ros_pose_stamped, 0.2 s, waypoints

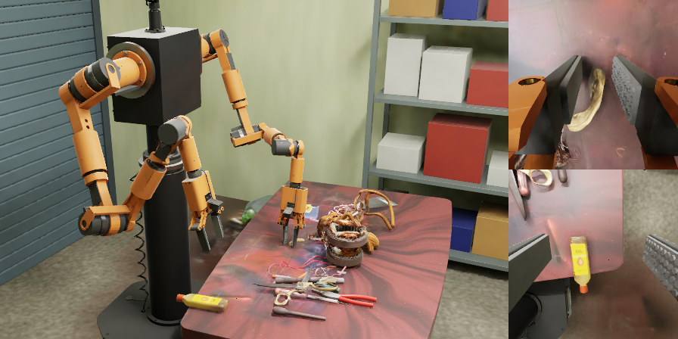R 370 -417 226, 25 -2 -97, -6 -100 0, 73. L 442 58 19, -2 -18 -98, -99 13 0, 27. Camera 938 -1681 939, -32 88 -34, 94 34 0
right_pose: {position: {x: 0.3697, y: -0.4174, z: 0.2263}, orientation: {x: 0.991, y: -0.030, z: 0.128, w: 0.004}}
right_gripper: {position: 0.0726}
left_pose: {position: {x: 0.4423, y: 0.0575, z: 0.0195}, orientation: {x: 0.658, y: -0.748, z: 0.058, w: 0.067}}
left_gripper: {position: 0.0267}

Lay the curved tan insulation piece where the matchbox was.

left_pose: {position: {x: 0.4421, y: 0.0577, z: 0.0153}, orientation: {x: 0.656, y: -0.750, z: 0.056, w: 0.068}}
